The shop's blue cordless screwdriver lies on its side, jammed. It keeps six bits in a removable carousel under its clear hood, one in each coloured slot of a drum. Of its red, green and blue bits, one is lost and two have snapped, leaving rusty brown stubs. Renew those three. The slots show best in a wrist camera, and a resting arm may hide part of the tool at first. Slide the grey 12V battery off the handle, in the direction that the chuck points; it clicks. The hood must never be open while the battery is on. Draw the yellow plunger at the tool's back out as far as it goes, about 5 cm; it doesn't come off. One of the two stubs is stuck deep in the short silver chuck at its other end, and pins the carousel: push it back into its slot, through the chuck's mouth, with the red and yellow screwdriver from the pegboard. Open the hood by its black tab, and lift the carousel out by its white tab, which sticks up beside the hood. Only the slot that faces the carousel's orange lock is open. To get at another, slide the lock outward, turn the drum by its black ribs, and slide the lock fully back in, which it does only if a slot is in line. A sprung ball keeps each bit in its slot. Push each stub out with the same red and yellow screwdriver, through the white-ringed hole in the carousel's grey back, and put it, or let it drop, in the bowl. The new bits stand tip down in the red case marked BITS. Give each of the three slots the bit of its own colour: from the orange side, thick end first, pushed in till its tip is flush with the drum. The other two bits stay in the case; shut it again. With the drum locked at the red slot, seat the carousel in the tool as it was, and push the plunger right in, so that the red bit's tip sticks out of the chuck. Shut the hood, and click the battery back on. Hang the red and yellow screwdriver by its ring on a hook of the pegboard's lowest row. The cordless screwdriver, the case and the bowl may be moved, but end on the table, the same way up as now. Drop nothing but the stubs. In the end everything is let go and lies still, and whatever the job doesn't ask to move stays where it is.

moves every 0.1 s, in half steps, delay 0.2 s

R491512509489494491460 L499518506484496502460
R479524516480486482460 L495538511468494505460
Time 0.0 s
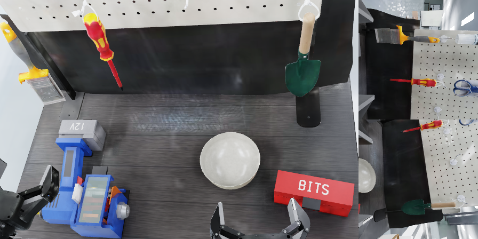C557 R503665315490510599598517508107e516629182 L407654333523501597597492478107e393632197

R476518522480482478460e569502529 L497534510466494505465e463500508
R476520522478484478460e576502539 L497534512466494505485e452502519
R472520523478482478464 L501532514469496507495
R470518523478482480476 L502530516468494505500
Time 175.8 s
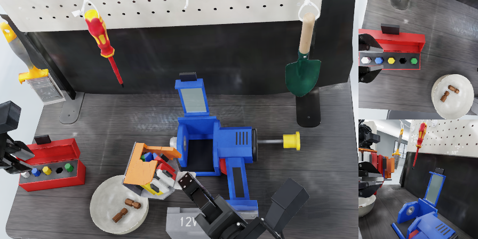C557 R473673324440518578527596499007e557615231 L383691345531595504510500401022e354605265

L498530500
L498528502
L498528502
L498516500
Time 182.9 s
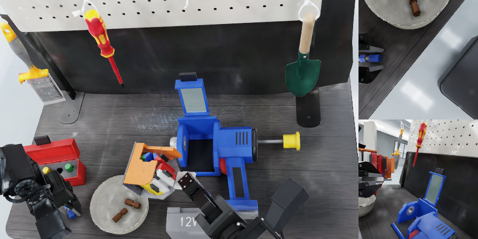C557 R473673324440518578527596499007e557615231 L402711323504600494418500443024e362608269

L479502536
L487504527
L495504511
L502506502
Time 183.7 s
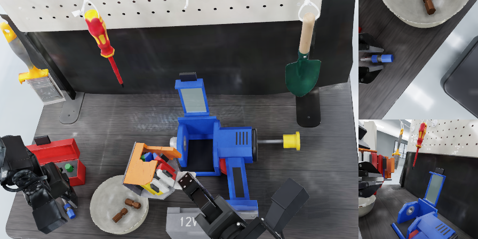C557 R473673324440518578527596499007e557615231 L399712328504600494417500444013e367607273

L500500500500500500488
L500500500500500500488
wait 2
L500476500
L500450500
L498438504
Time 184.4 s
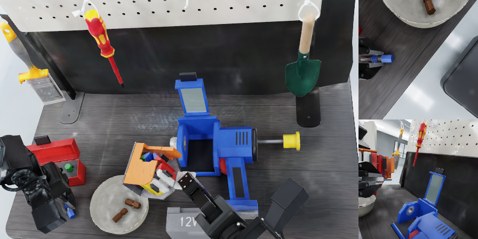C557 R473673324440518578527596499007e557615231 L399711328504600493417499444013e365606272

L500438504
L500462504
L503486506
L500496502
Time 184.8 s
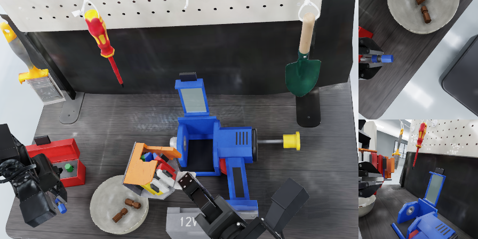C557 R473673324440518578527596499007e557615231 L399700328504600494417500444013e359604271

hold
hold
hold
hold
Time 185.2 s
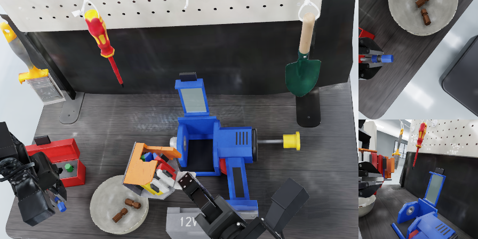C557 R473673324440518578527596499007e557615231 L399700328504600494417500444013e356603269

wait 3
L510476501516506496490
L522452502530512495490
L530444495533516493490
L531444493533518493490
L527444493534518495490
L530442495533516493490
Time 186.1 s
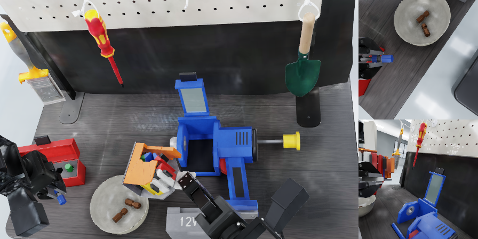C557 R473673324440518578527596499007e557615231 L404689329509598517413516454013e347599263

L529444493533516493490
L529444493533516493490
L531448493531516493490
L532450495534516495490
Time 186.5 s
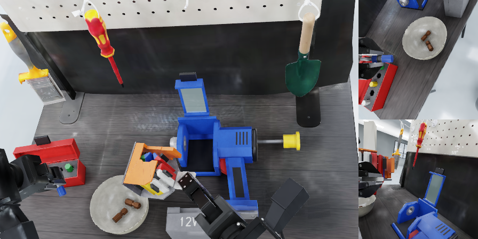C557 R473673324440518578527596499007e557615231 L410676329517590541409531471013e340595256

L534454495534516495490
L535462490531518493490
L537468492531518493490
L538470494532516495490
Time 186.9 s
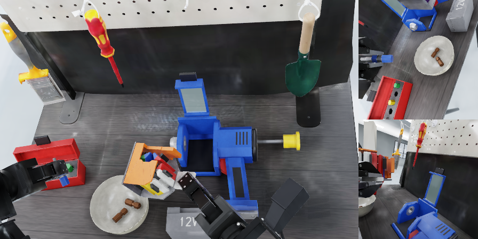C557 R473673324440518578527596499007e557615231 L417665330527575560409540491013e336594252

L542474494531516493490
L542476494531516493490
L546482493529516493490
L548482493531516493490e515534486
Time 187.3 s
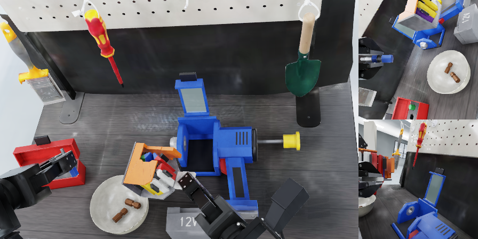C557 R473673324440518578527596499007e557615231 L424658331538556573411543512013e336596249

L546486495532516495490e519538486
L546490497531514493490
L546488501531514493490
L548492497532516495490
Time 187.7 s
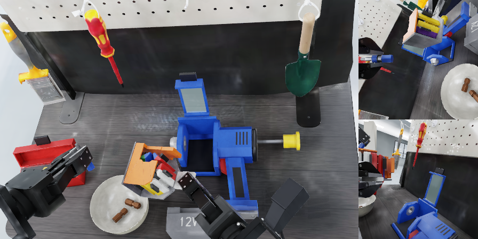C557 R473673324440518578527596499007e557615231 L434653331549534580416542534013e339602247

L548490497532516495490
L548492497531514493490
L548490499531514493490
L548492499532516495490
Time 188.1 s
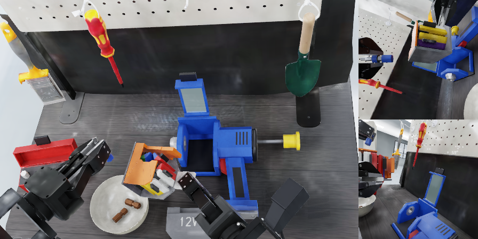C557 R473673324440518578527596499007e557615231 L444648331559511580422535553013e345609248

L528498499518510498490
L524504500514506499490
L530498499520510496490
L532500499518510496490
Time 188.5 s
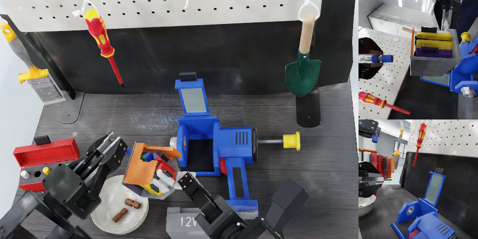C557 R473673324440518578527596499007e557615231 L451647332566496575428527564013e352615249

L518502500510504499490
L512508501
L508514499504502500490
L510516497
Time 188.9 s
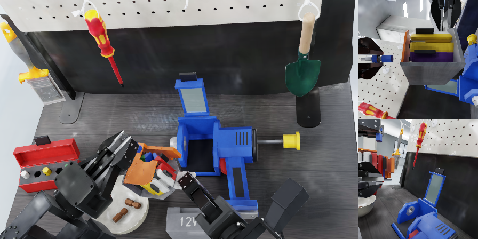C557 R473673324440518578527596499007e557615231 L455647332568489572431523569013e357618250

L508518497
L510514497
L510516495
L508510495
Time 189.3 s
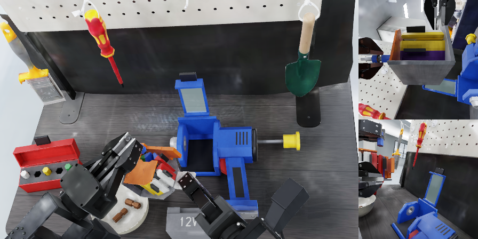C557 R473673324440518578527596499007e557615231 L456650332568488572431522569013e360620250

L506506495
L504504496
L504502496
L504502496
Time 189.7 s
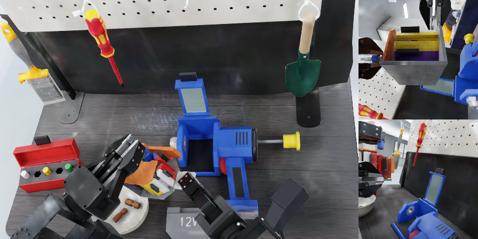C557 R473673324440518578527596499007e557615231 L456651332569487572431522569013e361621250

L504502496
L504502496
L504502496
L504502496
L504502498
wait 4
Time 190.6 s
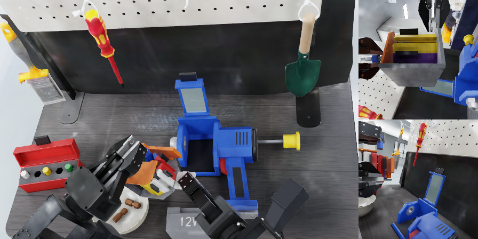C557 R473673324440518578527596499007e557615231 L457651332569488571432522570013e361621249

L498508498505500506490
L498516498507500509490
L496512500503498506490
L500508502
L502510502
L502510500
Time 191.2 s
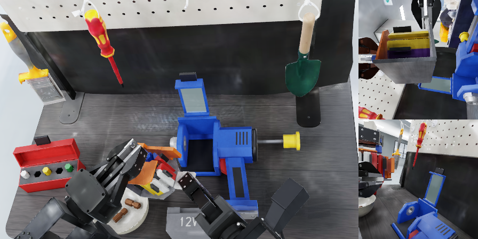C557 R473673324440518578527596499007e557615231 L457654331569488571431517570013e362621249

L502512500
L504512500
L502510500
L500506500
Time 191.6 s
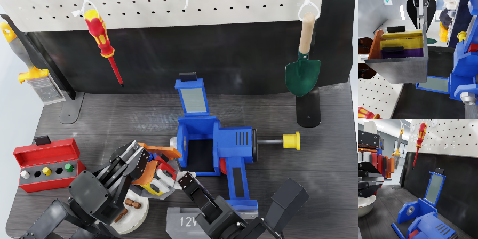C557 R474673324440518578527596499007e557615231 L457656331569488571431517570013e363622249

L498504500
hold
hold
hold
hold
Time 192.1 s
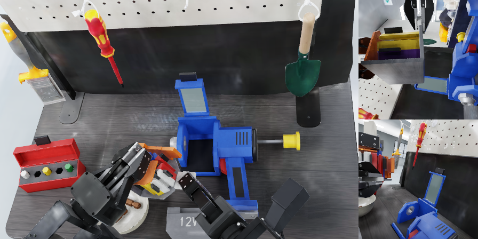C557 R474673324440518578527596499007e557615231 L457656331569488571431517570013e364623249

hold
L500500502500500502514
L500500502500500502510
L500498502500500500507
L502496500
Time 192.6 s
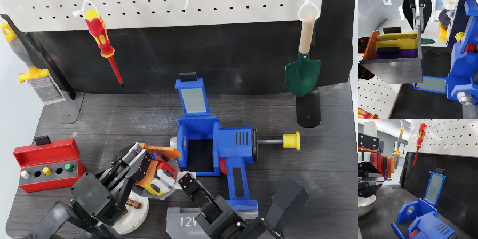C557 R474673324440518578527596499007e557615231 L457657331569489571430516570021e364623249

L500496500
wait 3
L498484502487492495500
L492470505473484493500
L496464498469484491500
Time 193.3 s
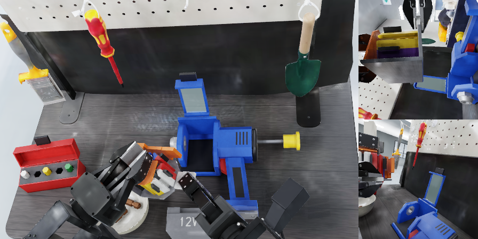C557 R474673324440518578527596499007e557615231 L457656332567492574428520567022e362622249

L496466500469484491500
L500478500469484491500
L502486502471484491500
L502490502471484491500
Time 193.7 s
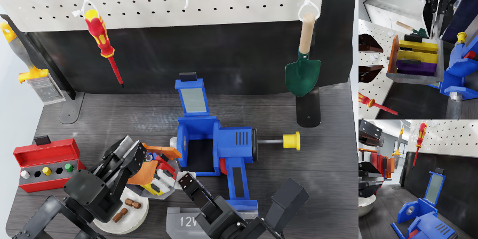C557 R474673324440518578527596499007e557615231 L455652332556508582422539549022e357618249

L502492502469484491500
L502492504469484491500
L504490504471482491500
L506488503471482491500
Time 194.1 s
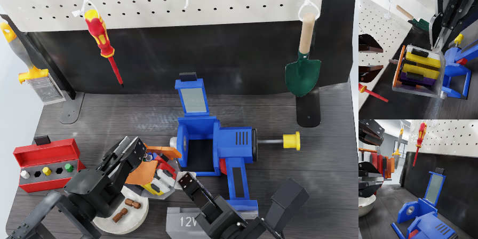C557 R474673324440518578527596499007e557615231 L455652332546525585420553528022e356618249

L506490503471484491500
L505488506471484491500
L505488506469482491500
L505488506471482491500e524514504
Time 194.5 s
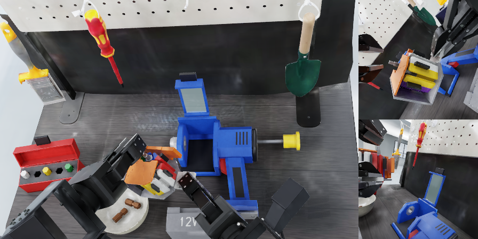C557 R474673324440518578527596499007e557615231 L455652332536543582421561503022e359619251

L505488506471484489500e526514503
L504494504469482489500
L505492506471482491500
L505490506471482491500
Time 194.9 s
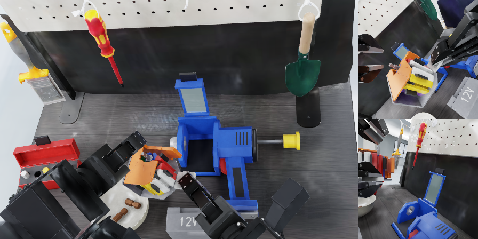C557 R474673324440518578527596499007e557615231 L455652333529561574426563477022e364621252

L501492508471482491500
L503494508471482491500
L503496508469480491500
L505494508469480491500
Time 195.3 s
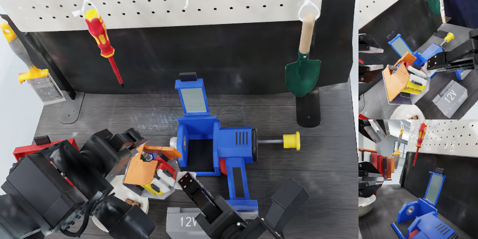C557 R474673324440518578527596499007e557615231 L456652333524575561434559454022e370623255

L505494508471482491500
L505496508471482491500
L503498508469480491500
L503496508469480491500
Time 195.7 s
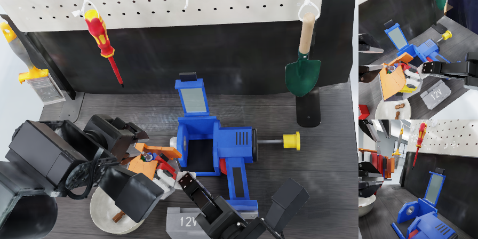C557 R474673324440518578527596499007e557615231 L456652333521587545445549432022e378623259

L503496506469482491500
L505496506469482491500
L503496508469480491500
L505498508469480491500e514474541
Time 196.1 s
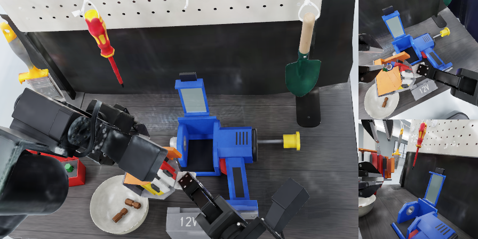C557 R474673324440518578527596499007e557615231 L457653333522594525458532415022e384622263

L505498506469480491500e507468546
L501500508476484496500
L505506506478486496500
L506508503479488494500
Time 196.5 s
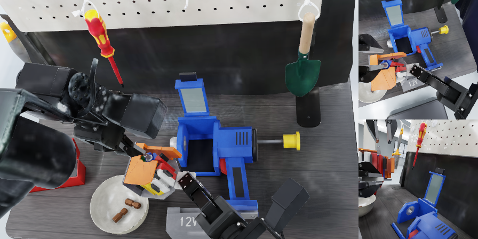C557 R474673324440518578527596499007e557615231 L457653333525597507471514405022e388619269

L503502506490494497500e496482520
L500498504e487484515
L496498504
hold
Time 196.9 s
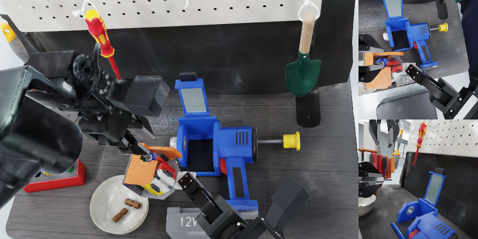C557 R474673324440518578527596499007e557615231 L458655333527596499476506403022e390617272

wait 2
L502500502
L504500504
L506510501
L508520501e487484515
L508526497e486482518
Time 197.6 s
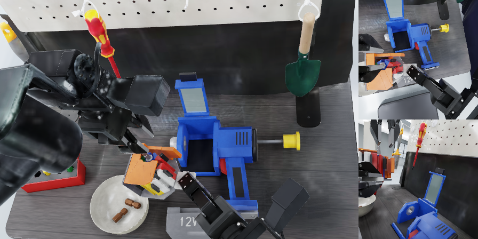C557 R474673324440518578527596499007e557615231 L459655334527596500477506403022e389615273

L500524504
L506524499
L508526497
L506518495e497494506
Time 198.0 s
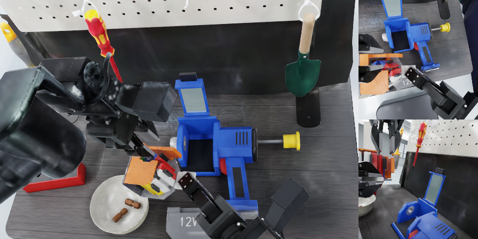C557 R474673324440518578527596499007e557615231 L460660334527596500477507403022e388614274

L504508496e493490509
L500484500
L500468500
L520470504
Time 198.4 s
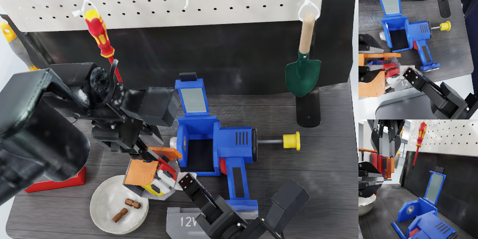C557 R474673324440518578527596499007e557615231 L461661334527596499476506403022e388613275

L539482504
L550490499e529476525
L546492499e527474525
L528508503
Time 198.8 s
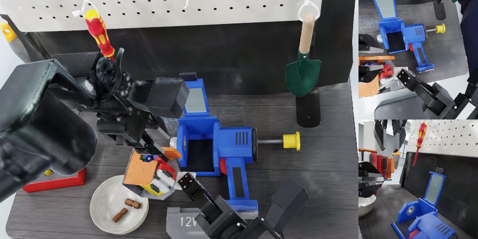C557 R474673324440518578527596499007e557615231 L467657333528596499477505403022e392611278

L518526500
L510538497
L512538495
L511522505e509492507
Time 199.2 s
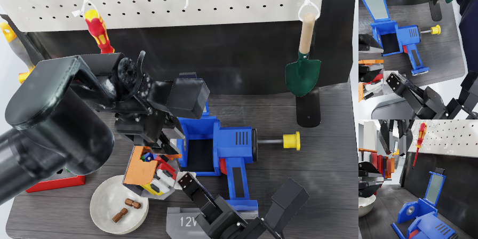C557 R474673324440518578527596499007e557615231 L471661335527596500477507403022e395609280

L510506515e510480515
L507494527
L509496525
L506498516
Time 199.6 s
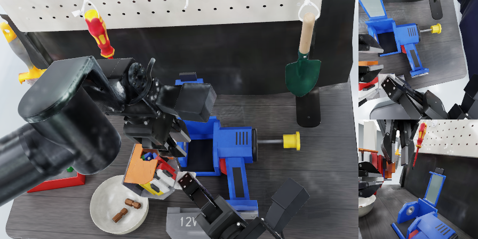C557 R474673324440518578527596499007e557615231 L473664337527596499476506403022e397608281

L503496506
L496482502
L492466503
L490460503
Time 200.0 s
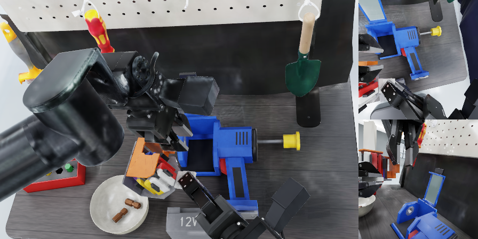C557 R474673324440518578527596499007e557615231 L473663338527596499476505403022e398606282

L490460503e479478516
L494476503e485482514
L496490504
hold
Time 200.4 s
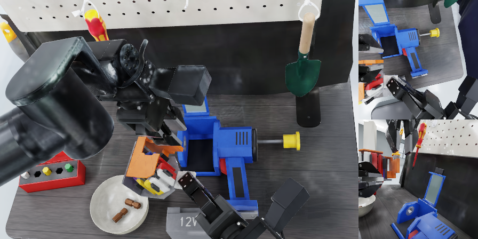C557 R474673324440518578527596499007e557615231 L471656338527596499476506403022e395604284

hold
hold
L493500471
L486502443
L491506453
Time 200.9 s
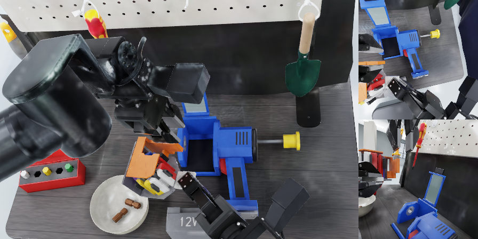C557 R474673324440518578527596499007e557615231 L471656337527596500477506403022e393604283

L489508453
L484504439
L489506453
L502518482
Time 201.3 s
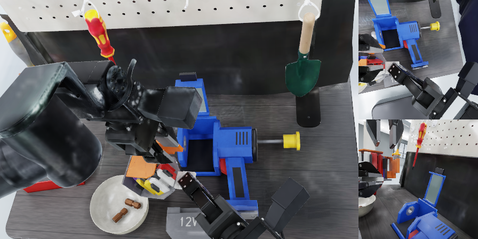C557 R474673324440518578527596499007e557615231 L468656326527596500477506403022e389607281

L506526497
L510532497
L512534497
L503522486502508500500
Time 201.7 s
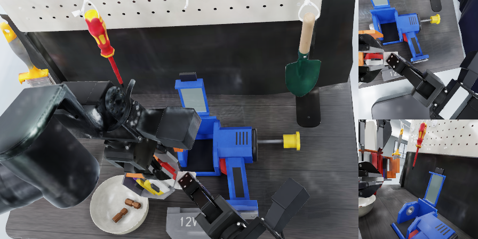C557 R474673324440518578527596499007e557615231 L469661324527596500477506403022e387609278

L495510474504516500500e476498496
L492504479506526499500e466490501
L491502487508532499500
L489502491510532499500
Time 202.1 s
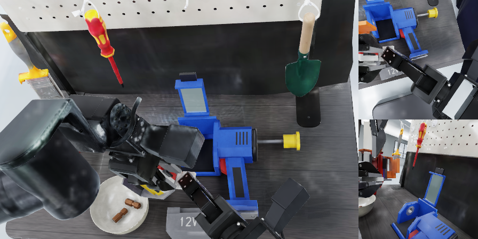C557 R474673324440518578527596499007e557615231 L468664320527596499466509407022e384610277

L489502489510532501500
L489502489508534501500
L489502491510534501500
L485504493510532501500
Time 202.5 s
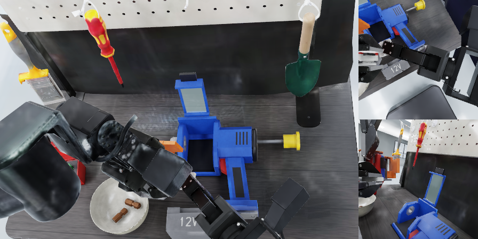C557 R474673324440518578527596499007e557615231 L467664317528596499443515419022e378607278

L485504493510532501500
L485504495510532501500
L485504495510532501500
L484504498508532501500
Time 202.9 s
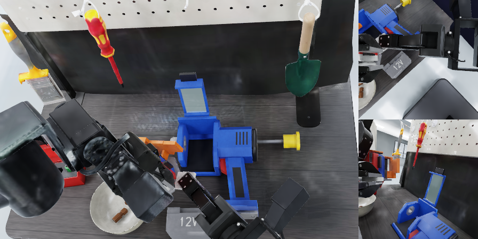C557 R474673324440518578527596499007e557615231 L465665315528596499426521437022e373604278

L482504500508532501500
L482506502510532499500
L482506502510532501500
L484504504508526501500
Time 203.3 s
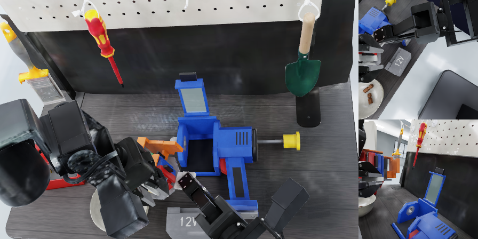C557 R474673324440518578527596499007e557615231 L462665314528596498413525458022e369601279

L486504505506520501500
L490502505504510502500
L494502505
L492474503
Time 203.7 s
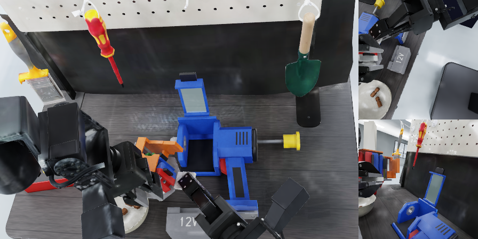C557 R474673324440518578527596499007e557615231 L460666314528596498407526473022e368598280

L488448503
L502456516498484500500
L514480523494470501500e514518497
L522494516490468499500e524526496
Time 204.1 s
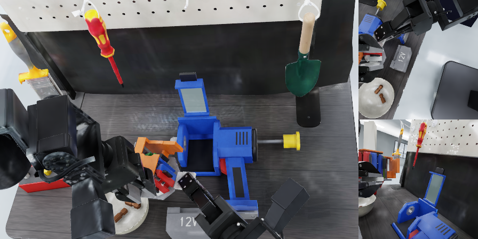C557 R474673324440518578527596499007e557615231 L458659316527596499409525468022e367598280

L522496516490468497500
L518496520490468499500
L520494522490468501500
L520494522490466499500
